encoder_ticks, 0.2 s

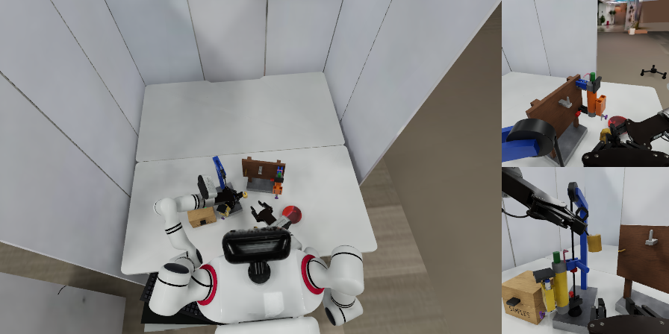R joints -29 126 -126 -89 -55 -16 48, 352 -28 146, 82 51 -25, 53 -85 0, 37. L joints -32 -129 50 98 124 107 -114, 363 43 260, 28 -80 -52, -95 -30 -5, 3. Camera -112 20 1326, 49 -3 -87, -10 -100 -2
1718,3482,611,1033,1420,1870,2595,37,1682,581,2614,3160,3457,3266,753,3

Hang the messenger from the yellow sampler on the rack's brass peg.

1769,3432,521,966,1507,2052,2574,36,1821,575,2833,3219,3461,3096,665,0
